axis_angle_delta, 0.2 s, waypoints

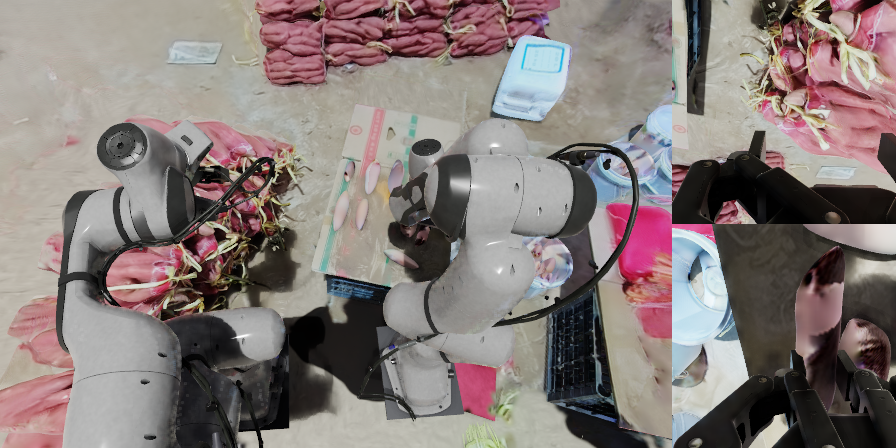R 373 -310 93, -10 -18 -98, 43 88 -20, 30. L 346 278 428, 46 1 -89, 1 100 2, 89. Camera -167 7 1138, 47 -3 -88, -7 -100 0

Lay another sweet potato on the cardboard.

right position: 3.0 -4.3 -4.1; rotation: 0.18 0.36 0.92 12.6; gripper: 0.0
